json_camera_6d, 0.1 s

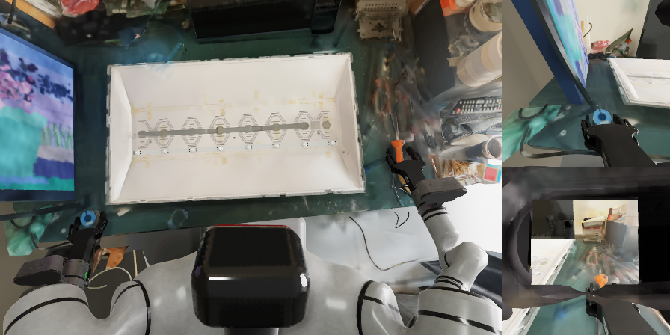R 439 -44 833, -8 -77 63, 100 -10 0, 53. L -465 150 816, -16 -69 71, 98 -20 2, 66. Camera 850, -1 -12 -99
{"right": {"position": [0.439, -0.044, 0.833], "rotation": [-0.062, -0.626, -0.778, 0.995, -0.098, 0.000], "gripper": 0.053}, "left": {"position": [-0.465, 0.150, 0.816], "rotation": [-0.130, -0.694, -0.708, 0.979, -0.204, 0.020], "gripper": 0.066}}

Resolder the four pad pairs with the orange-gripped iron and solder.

{"right": {"position": [0.439, -0.044, 0.833], "rotation": [-0.064, -0.627, -0.776, 0.995, -0.100, -0.002], "gripper": 0.049}, "left": {"position": [-0.466, 0.150, 0.816], "rotation": [-0.129, -0.695, -0.707, 0.978, -0.205, 0.023], "gripper": 0.062}}
